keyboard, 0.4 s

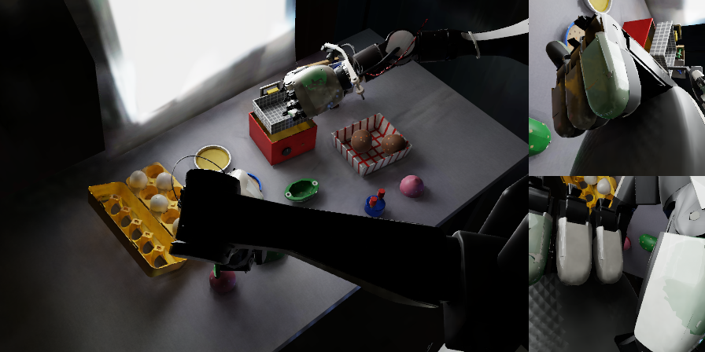R 77 764 824, -15 95 27, 85 -1 53, 17, tips 37 92 76, 40 49 81, 23 72 13, 39 70 1, 56 70 -11. L -102 875 592, -32 94 10, 32 1 95, 61, tips 22 -117 78, 20 -29 82, 15 -74 14, 32 -74 2, 48 -75 -9. Camera 959, 0 78 63, 100 0 0

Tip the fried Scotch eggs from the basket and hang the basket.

R> a6 f4 w9 i1 x17 L> x3
